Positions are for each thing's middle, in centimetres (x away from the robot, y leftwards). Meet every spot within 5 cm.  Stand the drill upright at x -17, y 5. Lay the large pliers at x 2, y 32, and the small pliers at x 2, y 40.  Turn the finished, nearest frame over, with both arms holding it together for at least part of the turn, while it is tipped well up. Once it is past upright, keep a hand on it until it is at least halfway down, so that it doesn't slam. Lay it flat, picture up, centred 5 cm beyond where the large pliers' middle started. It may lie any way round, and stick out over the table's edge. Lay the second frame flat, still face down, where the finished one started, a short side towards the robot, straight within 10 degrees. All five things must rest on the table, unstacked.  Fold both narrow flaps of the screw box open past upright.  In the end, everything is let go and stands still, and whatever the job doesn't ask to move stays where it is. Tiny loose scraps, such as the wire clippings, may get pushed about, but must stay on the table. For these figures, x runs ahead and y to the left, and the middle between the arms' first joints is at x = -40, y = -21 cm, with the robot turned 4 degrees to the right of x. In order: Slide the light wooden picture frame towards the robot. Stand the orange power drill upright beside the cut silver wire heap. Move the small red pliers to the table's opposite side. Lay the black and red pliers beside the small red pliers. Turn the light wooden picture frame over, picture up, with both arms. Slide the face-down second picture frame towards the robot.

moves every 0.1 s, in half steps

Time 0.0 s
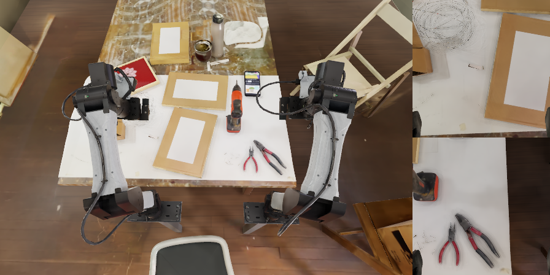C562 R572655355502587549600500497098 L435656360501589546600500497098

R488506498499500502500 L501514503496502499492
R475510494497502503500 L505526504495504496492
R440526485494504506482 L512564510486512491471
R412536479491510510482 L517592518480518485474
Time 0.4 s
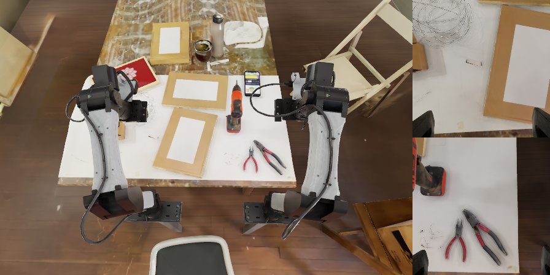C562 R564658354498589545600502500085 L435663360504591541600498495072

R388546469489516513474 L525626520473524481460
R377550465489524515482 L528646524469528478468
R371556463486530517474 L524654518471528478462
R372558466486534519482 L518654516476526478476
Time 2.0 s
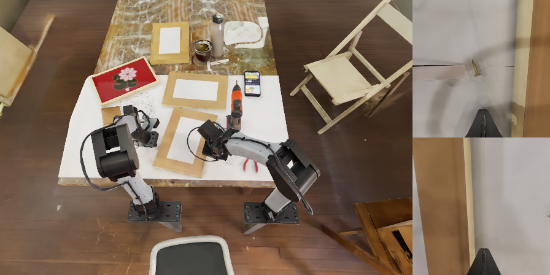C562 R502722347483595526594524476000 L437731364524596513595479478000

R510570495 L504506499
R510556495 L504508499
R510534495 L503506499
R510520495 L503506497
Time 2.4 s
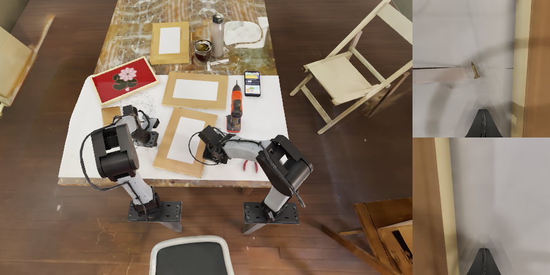C562 R503730346483595525594523476000 L437731364525596514595478477000

R507510498 L503506497
R506508500 L503506497
R506508500 L501506496
R507508498 L501506496
R507508498 L501506496
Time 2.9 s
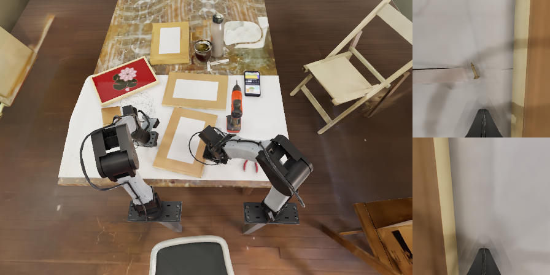C562 R503730347483595525594523476000 L437731364526596514595478477000

R507508498 L501506496
R508508496 L501506496
R508508496 L501506496
R508508496 L501506496
R508508496 L501506496
R508508496 L501506496
R508490496 L501486496
R508474496 L501466496
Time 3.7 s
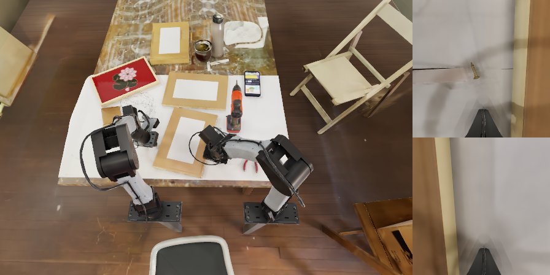C562 R503730346483595525594523477000 L437731364526596513595477477000

R497474495 L499470496
R482478498 L492472506
R473478506505502504500 L493474515510500503500
R472482508505502504500 L498476514510500503500
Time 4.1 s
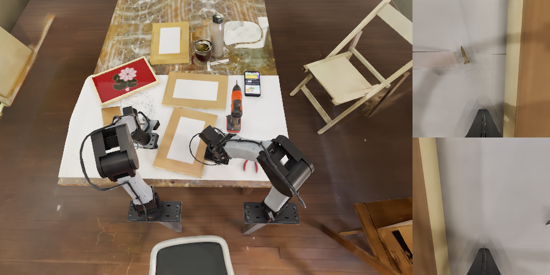C562 R504730345485596523595520476000 L438731361528596509594475478000

R469482511505502504500 L505478512510500503500
R467484513505502504500 L509478511510500503500
R464486514505502504500 L512480508508498502500
R464486514 L517482507508500502500
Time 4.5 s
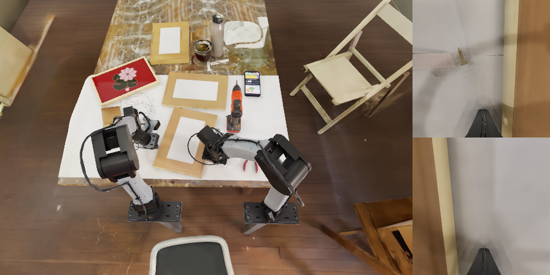C562 R502730345485596523595521476000 L438731361527596510594476477000

R458484514505500506500 L524482503506500500500
R452480514506500508500 L532482500506500495500
R441472513507498513500 L541480496501500490500
R435466513507496519500 L546480494501500484500
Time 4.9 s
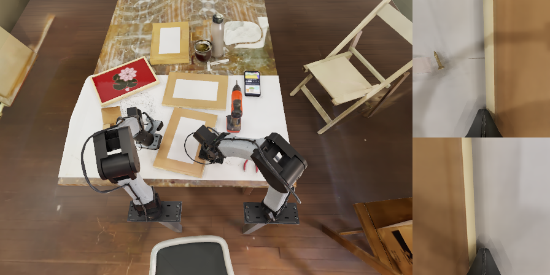C562 R498730346484596523595522477000 L442731361529595510594475476000

R448470505503496516500 L542480488500500485500
R458472495502496515500 L545482478498498485500
R466472489502492515500 L550482468499496483500
R474474481502490515500 L556482457499496483500
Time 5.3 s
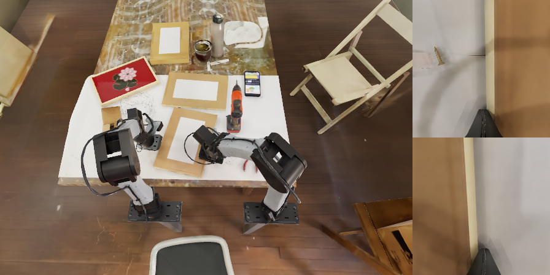C562 R499730346484596523595521477000 L442731359527595513595476478000

R484474470502486515500 L565480441497492482500
R493474462502482515500 L572480432495490482500
R497474457502478515500 L575480427493488481500
R497474455501474517500 L577480428491486481500
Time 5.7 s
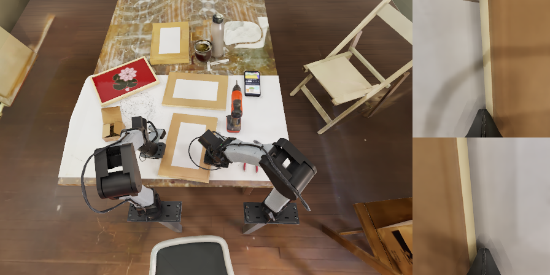C562 R504730340484596523596520483000 L446731349525596512596478483000

R497476455500474519500 L577480428488484479500
R497476455498472518500 L575480427483484480500
R496476453498472518500 L573478429481484481500
R496476453496472518500 L572478431481484481500
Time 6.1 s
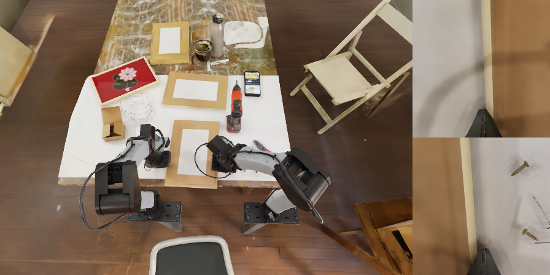C562 R511730334482596521598520492000 L452731337523597506597478492000

R497476451496474520500 L575478436484484478500
R497478455496476520500 L573476441486484479500
R494478460496478520500 L568476450488486477500
R488478465494480519500 L563476459490488478500
